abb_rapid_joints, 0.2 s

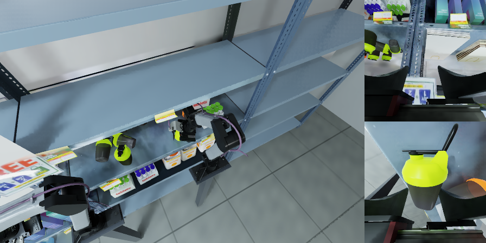R joints 1 74 34 -32 -17 -67, 238 -289 36, 30 29 -91, 92 -36 18, 87. L joints 92 70 70 -93 27 -88, 104 475 227, 46 -5 -89, -1 100 -6, 87. Camera -270 1 933, 55 -27 -79, -45 -89 0
T_ROB_R: MoveAbsJ [0.6,73.6,34.3,-32.3,-16.6,-67.3], vmax, fine, tool0;
T_ROB_R: g_MoveTo 86.8;
T_ROB_L: MoveAbsJ [91.7,70.3,69.7,-93.3,27.3,-88.5], vmax, fine, tool0;
T_ROB_L: g_MoveTo 87.0;

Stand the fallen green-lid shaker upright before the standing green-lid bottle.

T_ROB_R: MoveAbsJ [9.7,76.1,37.6,-34.6,-0.6,-57.1], vmax, fine, tool0;
T_ROB_R: g_MoveTo 87.0;
